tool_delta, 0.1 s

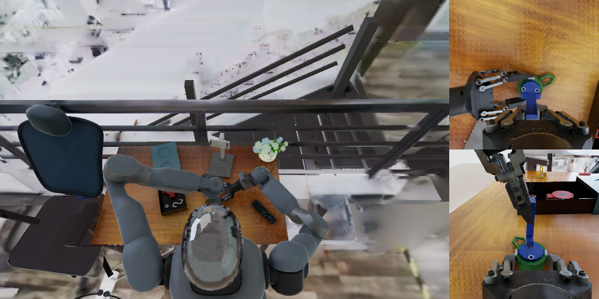R -75 1257 507, -84 50 -20, -23 1 97, 52. L -80 1179 500, -6 95 31, -96 3 -28, 18. Camera 1268, -1 84 55, 100 1 0

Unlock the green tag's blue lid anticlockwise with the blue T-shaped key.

R500500500500500500459 L508510498506514486482
